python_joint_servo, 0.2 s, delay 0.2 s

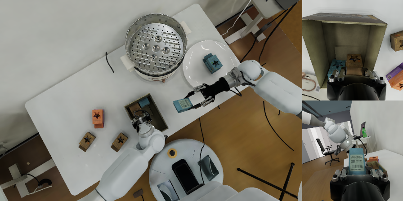R joints -44 34 -7 79 54 6 -72, 408 -148 216, 7 98 -16, 97 -10 -21, 51. L joints -3 -57 69 -101 60 -7 67, 495 74 72, 48 -1 -88, 4 100 1, 45. Camera 406 39 1059, 11 -6 -99, -52 -86 -1
right.servo_j([-0.760, 0.587, -0.127, 1.383, 0.942, 0.104, -1.265])
right.gripper.move(0.051)
left.servo_j([-0.054, -0.987, 1.202, -1.769, 1.050, -0.125, 1.168])
left.gripper.move(0.045)

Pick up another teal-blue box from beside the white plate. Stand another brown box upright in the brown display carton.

right.servo_j([-0.759, 0.586, -0.128, 1.383, 0.944, 0.105, -1.265])
right.gripper.move(0.047)
left.servo_j([-0.059, -0.984, 1.200, -1.776, 1.048, -0.127, 1.174])
left.gripper.move(0.060)
